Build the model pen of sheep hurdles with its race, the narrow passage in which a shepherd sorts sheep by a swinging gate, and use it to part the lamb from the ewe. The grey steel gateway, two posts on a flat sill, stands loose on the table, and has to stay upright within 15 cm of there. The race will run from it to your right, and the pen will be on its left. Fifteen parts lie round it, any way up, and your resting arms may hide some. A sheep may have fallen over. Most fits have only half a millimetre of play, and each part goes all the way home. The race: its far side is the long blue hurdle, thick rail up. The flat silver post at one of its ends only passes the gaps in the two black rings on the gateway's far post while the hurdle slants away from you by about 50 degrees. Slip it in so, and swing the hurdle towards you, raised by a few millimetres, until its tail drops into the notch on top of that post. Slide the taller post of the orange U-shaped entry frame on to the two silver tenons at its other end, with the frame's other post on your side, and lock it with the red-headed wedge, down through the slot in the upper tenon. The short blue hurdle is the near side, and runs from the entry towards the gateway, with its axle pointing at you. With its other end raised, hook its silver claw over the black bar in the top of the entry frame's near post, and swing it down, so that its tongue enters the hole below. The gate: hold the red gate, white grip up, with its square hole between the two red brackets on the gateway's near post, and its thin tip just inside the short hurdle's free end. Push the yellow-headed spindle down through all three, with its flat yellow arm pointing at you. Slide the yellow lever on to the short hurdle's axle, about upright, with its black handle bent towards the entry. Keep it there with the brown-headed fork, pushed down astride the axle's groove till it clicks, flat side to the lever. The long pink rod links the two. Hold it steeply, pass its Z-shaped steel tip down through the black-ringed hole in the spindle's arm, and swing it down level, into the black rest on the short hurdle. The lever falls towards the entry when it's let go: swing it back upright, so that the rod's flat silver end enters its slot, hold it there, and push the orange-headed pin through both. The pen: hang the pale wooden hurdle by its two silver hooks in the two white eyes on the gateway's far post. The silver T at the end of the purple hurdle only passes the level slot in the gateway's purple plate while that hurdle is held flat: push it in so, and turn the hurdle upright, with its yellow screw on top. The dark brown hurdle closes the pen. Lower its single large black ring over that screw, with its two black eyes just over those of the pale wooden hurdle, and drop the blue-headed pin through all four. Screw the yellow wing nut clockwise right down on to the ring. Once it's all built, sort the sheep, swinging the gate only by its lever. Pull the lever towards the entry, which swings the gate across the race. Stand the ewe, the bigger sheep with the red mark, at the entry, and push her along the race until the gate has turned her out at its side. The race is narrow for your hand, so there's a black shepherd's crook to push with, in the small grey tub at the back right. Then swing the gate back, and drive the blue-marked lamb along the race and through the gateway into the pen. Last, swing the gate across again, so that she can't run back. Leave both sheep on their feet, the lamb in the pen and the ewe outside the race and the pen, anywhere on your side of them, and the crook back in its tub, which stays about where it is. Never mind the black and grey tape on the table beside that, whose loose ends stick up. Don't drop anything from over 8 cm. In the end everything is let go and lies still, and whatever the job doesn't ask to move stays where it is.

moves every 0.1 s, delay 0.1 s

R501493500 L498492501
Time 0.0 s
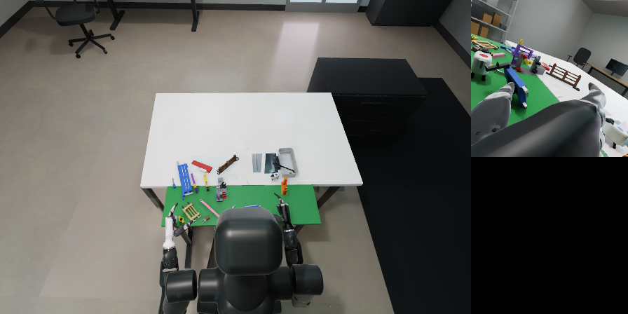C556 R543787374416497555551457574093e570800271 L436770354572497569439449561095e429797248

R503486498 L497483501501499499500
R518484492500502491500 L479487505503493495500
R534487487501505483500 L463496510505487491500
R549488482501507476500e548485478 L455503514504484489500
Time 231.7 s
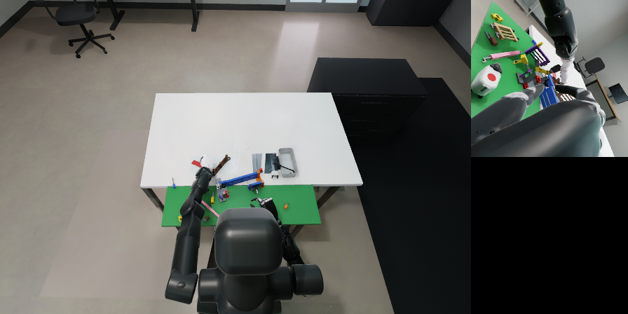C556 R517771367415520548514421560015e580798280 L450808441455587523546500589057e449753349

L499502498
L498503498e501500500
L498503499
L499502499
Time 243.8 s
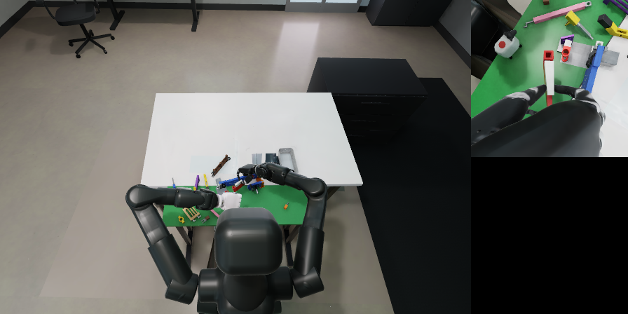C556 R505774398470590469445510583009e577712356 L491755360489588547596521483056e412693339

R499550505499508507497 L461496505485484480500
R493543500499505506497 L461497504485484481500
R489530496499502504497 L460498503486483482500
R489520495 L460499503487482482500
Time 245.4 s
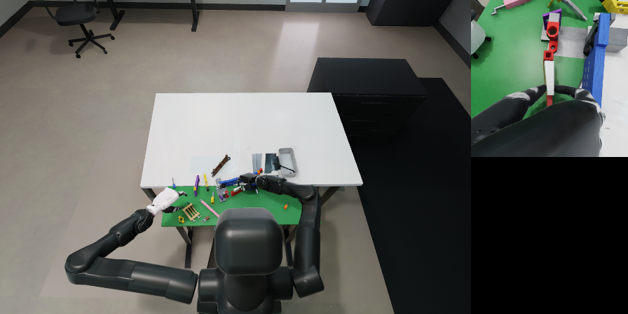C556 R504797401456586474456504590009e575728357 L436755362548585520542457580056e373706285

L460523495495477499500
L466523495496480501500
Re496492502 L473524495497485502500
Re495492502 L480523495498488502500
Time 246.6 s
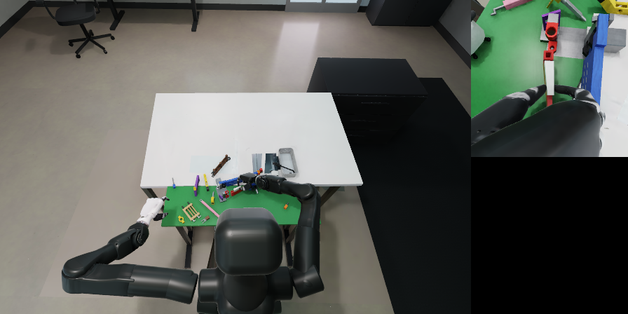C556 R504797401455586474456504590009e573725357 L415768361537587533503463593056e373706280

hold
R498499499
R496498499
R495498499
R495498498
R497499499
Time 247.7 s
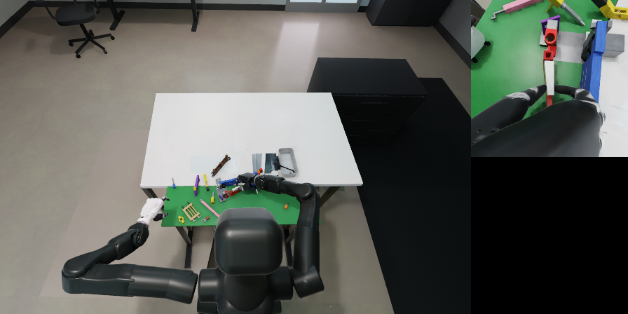C556 R502797401455586474455504589009e572725357 L415768361537587533503463593056e373706280

hold
R501500499502501500497
R503500499505503500497
R502499498506503501497
R502498499506503501497
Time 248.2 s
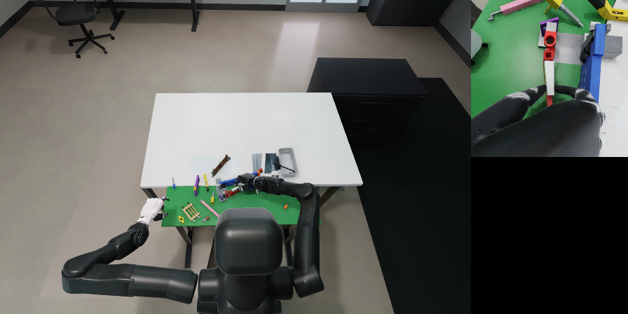C556 R501796400454586478457500590009e573725357 L415768361537587533503463593056e373706280

R502500499504501500497e500494500
R502501499e498494501
R502501499
R499498501
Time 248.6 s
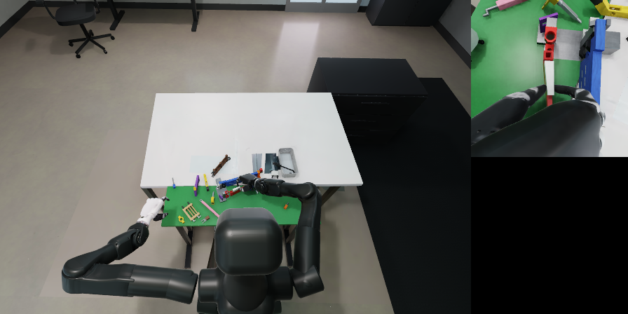C556 R502796400454587483460496591009e574724357 L415768361537587533503463593056e373706280

hold
hold
hold
hold
hold
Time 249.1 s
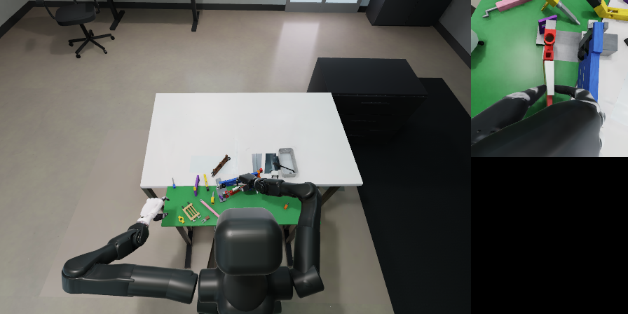C556 R502796400454587483459496591009e573723357 L415768361537587533503463593056e373706280

R498501498500500501497
R496502497
R497502497
R499502498e497497501
R500502498
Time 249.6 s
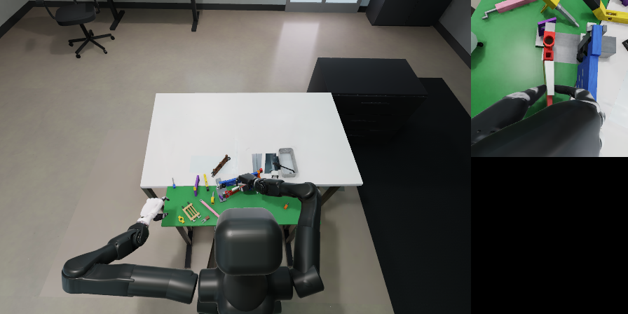C556 R501796400453587484459495591009e573723357 L415768361537587533503463593056e373706280

hold
hold
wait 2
R501499501500501500497
R502497502500502499497
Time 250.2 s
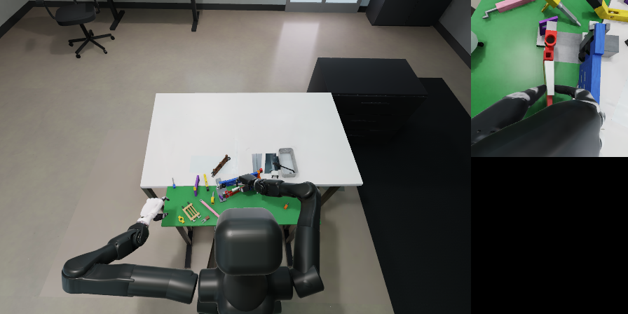C556 R501796400453587484460495591009e573723357 L415768361537587533503463593056e373706280

R502498502
R501498502e497494501
R501500502e497495501
R501500501
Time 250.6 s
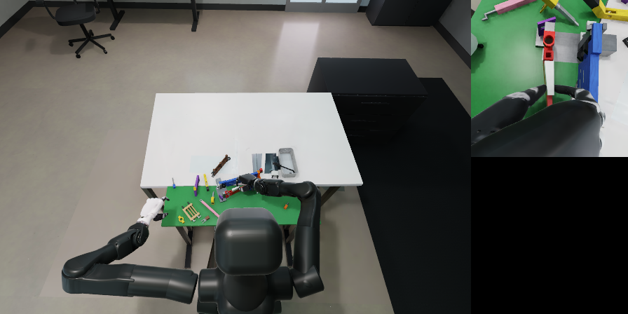C556 R501796400453587484461496592009e572722357 L415768361537587533503463593056e373706280

hold
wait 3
R499500500
R496499499
R495499498
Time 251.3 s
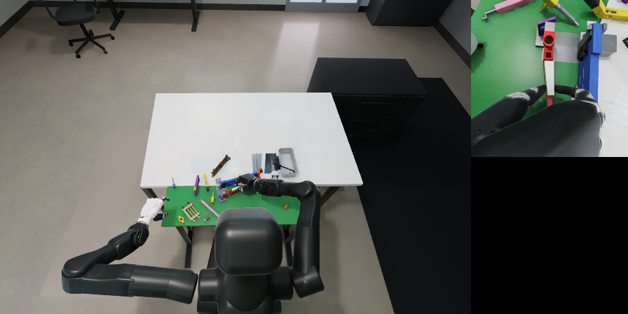C556 R501796400453587484461495592009e572721358 L415768361537587533503463593056e373706280

R494500498
R495501498e489492502
R494501497e487490502
R493499498
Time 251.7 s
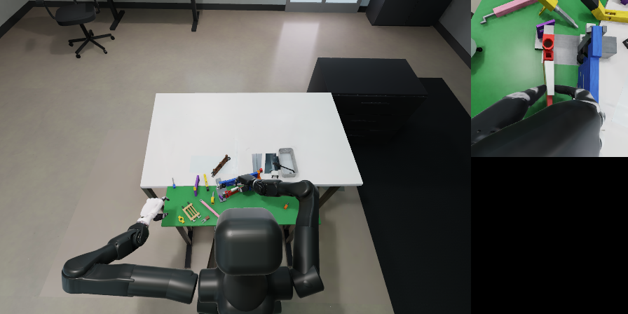C556 R500796399453587484462496592009e570720358 L415768361537587533503463593057e373706280

R493498498501498500497
R494499498
R496500498e491494501
R496500498e490492501
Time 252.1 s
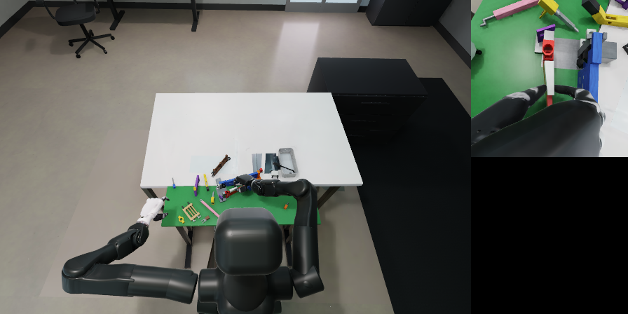C556 R498796399453587484461495592009e567718358 L415768361537587533503463593057e373706280

R496499499
R496498499
R498499499
hold
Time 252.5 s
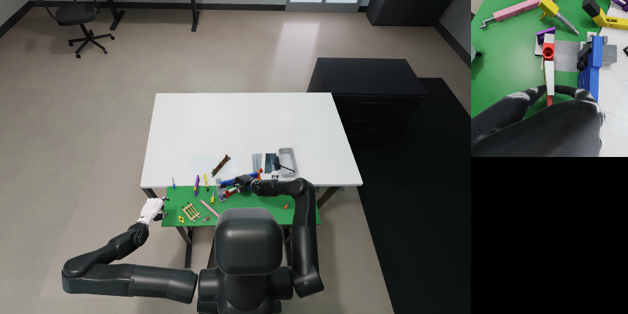C556 R497796399454587485460495592009e564717359 L415768361537587533503463593057e373706280

hold
R500500500
R501501500500500502497
hold
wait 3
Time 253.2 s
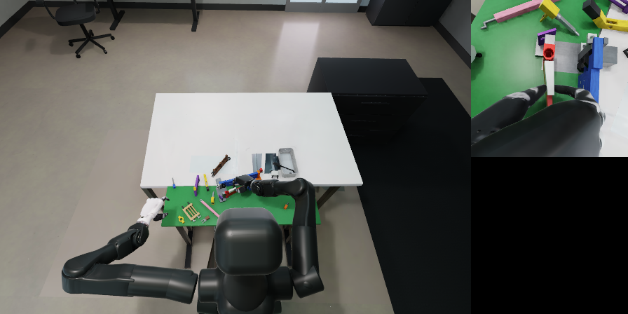C556 R497796398453587484460495592009e565717359 L415768361537587533503463593057e373706280

L503502501502505502466
L507503502503509505466
L508505503503509506485
L508505503504509506500
